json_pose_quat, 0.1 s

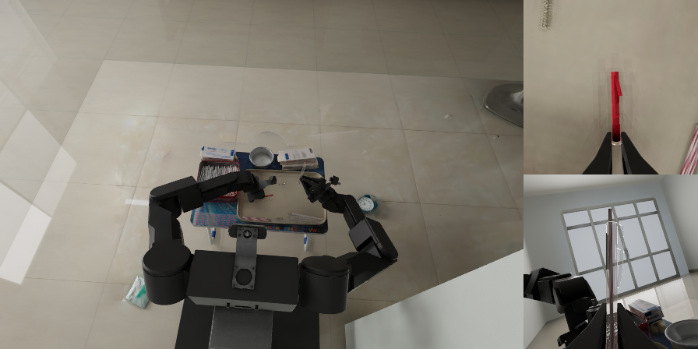R 464 -180 186, 34 82 47, 93 -23 -28, 8. L 444 -13 44, 8 -36 -93, -95 -30 3, 7. Camera -180 -43 1248, 52 2 -85, 7 -100 1
{"right": {"position": [0.464, -0.180, 0.186], "rotation": [0.581, -0.470, -0.215, -0.629], "gripper": 0.008}, "left": {"position": [0.444, -0.013, 0.044], "rotation": [0.123, 0.794, -0.578, 0.142], "gripper": 0.007}}

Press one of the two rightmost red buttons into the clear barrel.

{"right": {"gripper": 0.002}, "left": {"position": [0.449, -0.005, 0.050], "rotation": [0.113, 0.773, -0.607, 0.143], "gripper": 0.001}}
